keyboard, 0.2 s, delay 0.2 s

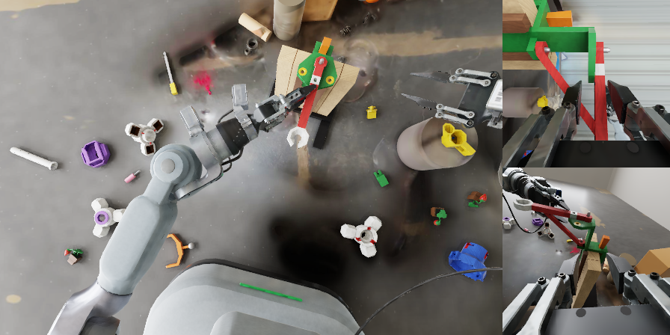R 263 527 182, -85 35 39, 30 -30 91, 36. L 83 557 184, 86 2 50, 1 -100 2, 33. Camera 967, -5 100 7, 100 5 0

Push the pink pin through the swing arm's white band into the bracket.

L> a25 s15
